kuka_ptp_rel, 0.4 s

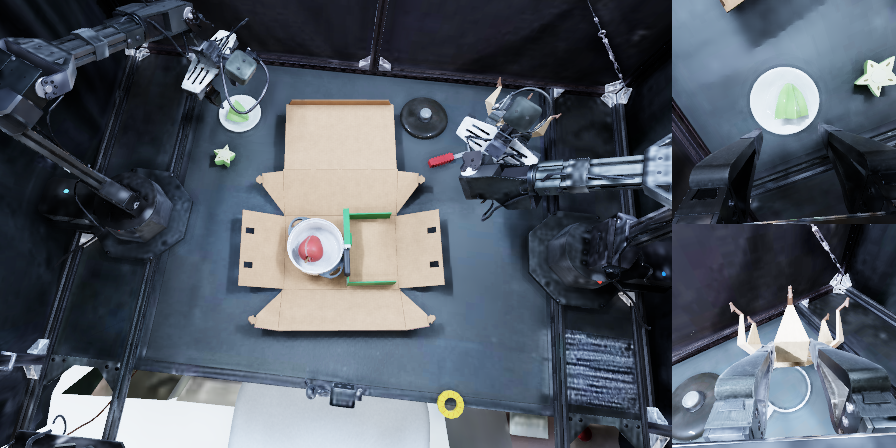R joints -10 2 40 -61 90 136, 230 -280 160, 80 -49 -35, -52 -86 0, 33. L joints 68 -3 31 -12 59 93, 275 317 85, -5 -18 -98, -94 35 -1, 57. Camera -243 30 897, 29 2 -96, 10 -99 1

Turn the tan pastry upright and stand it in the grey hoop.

R: PTP_REL {A1 -1.79, A2 3.35, A3 -1.02, A4 -0.44, A5 0.44, A6 2.68}
R: GRIP(0.0)
L: GRIP(57.1)
